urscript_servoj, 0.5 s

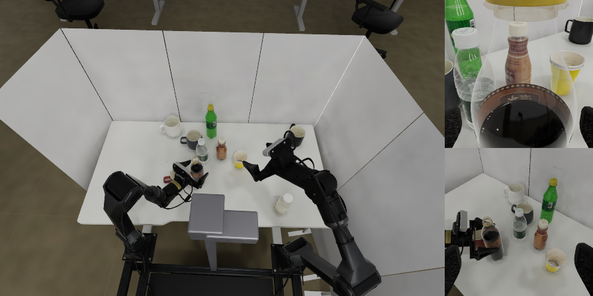R joints 29 54 -77 14 56 -15, 218 -130 458, 62 63 -47, 70 -71 -1, 99. L joints -33 99 -19 0 -61 2, 320 99 142, 80 -53 -28, -55 -84 0, 99. Camera -172 -34 1083, 55 3 -84, 7 -100 2
servoj([0.5057, 0.9449, -1.3458, 0.2477, 0.9838, -0.2628]) # right
rq_move(1) # right
servoj([-0.5779, 1.7277, -0.3355, 0.0039, -1.0598, 0.0315]) # left
rq_move(3) # left

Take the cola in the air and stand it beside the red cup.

rq_move(0) # right
servoj([-0.5828, 1.2538, -0.2470, -0.0030, -0.5963, 0.0323]) # left
rq_move(0) # left
